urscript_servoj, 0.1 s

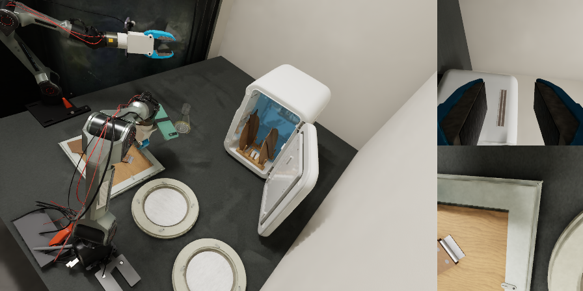R joints 32 105 -72 15 39 162, 248 6 36, 3 34 -94, 27 -91 -32, 23. L joints 61 66 -43 9 -20 31, 460 253 323, 97 -23 2, 1 12 99, 49. Camera -44 -707 863, 52 50 -69, 83 -50 27
servoj([0.5559, 1.8284, -1.2533, 0.2568, 0.6820, 2.8266]) # right
rq_move(218) # right
servoj([1.0630, 1.1536, -0.7488, 0.1515, -0.3498, 0.5413]) # left
rq_move(175) # left

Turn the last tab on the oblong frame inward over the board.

servoj([0.5549, 1.8189, -1.2505, 0.2458, 0.7109, 2.8372]) # right
rq_move(174) # left
